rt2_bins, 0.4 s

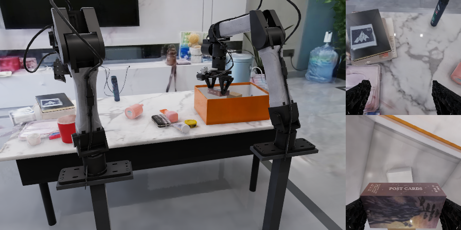R 343 -198 116, -9 4 -100, 95 32 -7, 82. L 364 377 202, 70 0 -71, 0 -100 1, 79. Camera -694 234 456, 90 -20 -38, -22 -97 -1

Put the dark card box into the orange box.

0 128 113 82 135 126 133 143 128 128 128 128 128 128 40
